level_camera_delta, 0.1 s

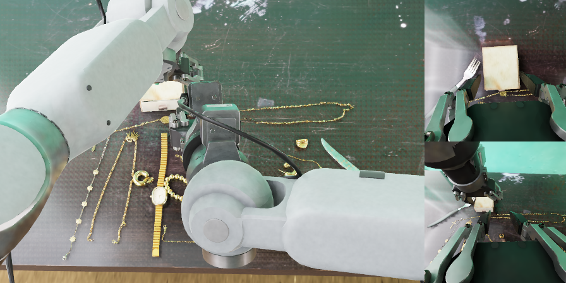R -17 796 560, -9 59 81, 99 1 10, 45. L -82 866 643, -3 94 33, 100 0 10, 81. Camera 885, 0 85 53, 100 0 0

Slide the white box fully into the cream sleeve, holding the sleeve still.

R500500500500500500499 L498470500501501501501
